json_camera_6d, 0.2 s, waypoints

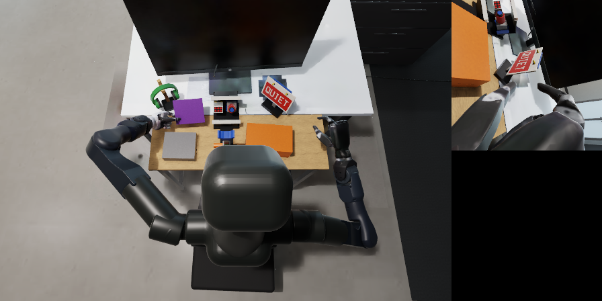R 359 -110 968, -57 -57 59, 20 -79 -57, 31, tips 16 92 171, 17 139 186, 0 92 117, -19 97 119, -36 103 117. L -213 -151 1159, 97 -1 25, -23 -40 89, 3, tips -1 104 159, -1 130 171, 10 97 113, 24 100 112, 41 104 109. Camera 1138, -1 -31 -95
{"right": {"position": [0.359, -0.110, 0.968], "rotation": [-0.799, 0.210, -0.564, 0.196, -0.795, -0.574], "gripper": 0.031, "thumb": [0.016, 0.092, 0.171], "index": [0.017, 0.139, 0.186], "middle": [0.000, 0.092, 0.117], "ring": [-0.019, 0.097, 0.119], "little": [-0.036, 0.103, 0.117]}, "left": {"position": [-0.213, -0.151, 1.159], "rotation": [-0.091, 0.915, 0.394, -0.230, -0.404, 0.885], "gripper": 0.003, "thumb": [-0.001, 0.104, 0.159], "index": [-0.001, 0.130, 0.171], "middle": [0.010, 0.097, 0.113], "ring": [0.024, 0.100, 0.112], "little": [0.041, 0.104, 0.109]}}

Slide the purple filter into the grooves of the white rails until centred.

{"right": {"position": [0.359, -0.110, 0.969], "rotation": [-0.799, 0.211, -0.563, 0.195, -0.795, -0.575], "gripper": 0.030, "thumb": [0.016, 0.093, 0.171], "index": [0.017, 0.140, 0.186], "middle": [0.000, 0.092, 0.117], "ring": [-0.019, 0.097, 0.119], "little": [-0.036, 0.103, 0.117]}, "left": {"position": [-0.203, -0.154, 1.164], "rotation": [-0.083, 0.901, 0.426, -0.223, -0.433, 0.873], "gripper": 0.000, "thumb": [-0.001, 0.104, 0.159], "index": [-0.001, 0.130, 0.171], "middle": [0.010, 0.097, 0.113], "ring": [0.024, 0.100, 0.112], "little": [0.041, 0.104, 0.109]}}
